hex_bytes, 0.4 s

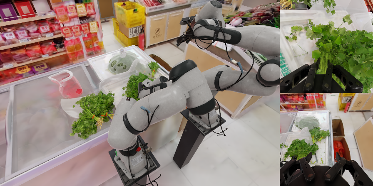R 307 536 1034, -27 87 42, 86 2 51, 89. L 14 902 830, -39 85 36, -3 -40 92, 32. Camera 941, 0 71 70, 100 0 0

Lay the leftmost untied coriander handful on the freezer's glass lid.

8008008008008008000008027EE8017FC7FC814CC4
